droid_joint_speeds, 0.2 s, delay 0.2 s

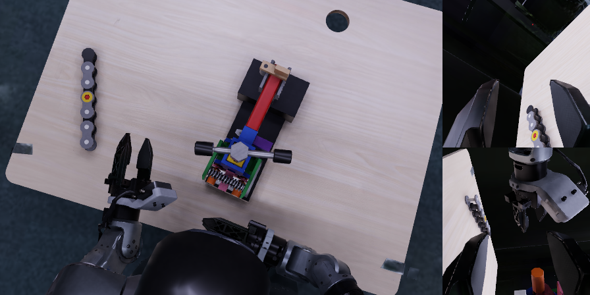R joints -27 -31 57 20 -83 -32 -43, 134 40 142, 7 100 -2, 11 1 99, 46. L joints 20 24 -17 -10 36 0 41, 222 198 169, 98 18 1, 12 -57 -81, 40. Camera 112 11 1082, 16 5 -99, 32 -95 0

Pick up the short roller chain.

[-0.10, 0.20, 0.08, 0.30, -0.13, 0.06, -0.16, 0.43, -0.10, -0.04, 0.27, 0.00, -0.71, 0.08, -0.46, 0.50]
